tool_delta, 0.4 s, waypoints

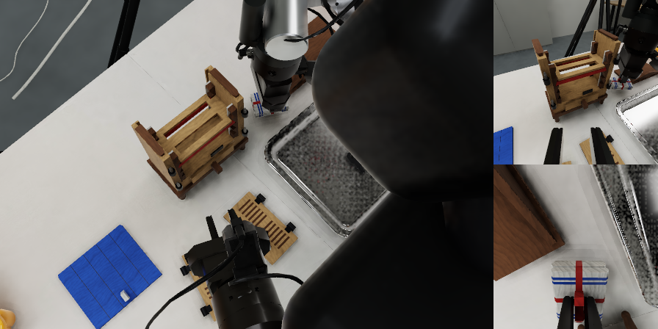R 48 829 448, -6 100 -4, 24 -3 -97, 8. L -37 676 153, -30 19 93, 95 -1 31, 24. Camera 884, 0 94 34, 100 0 0

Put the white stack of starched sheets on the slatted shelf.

R503521349497498483492 L500500500500500500499
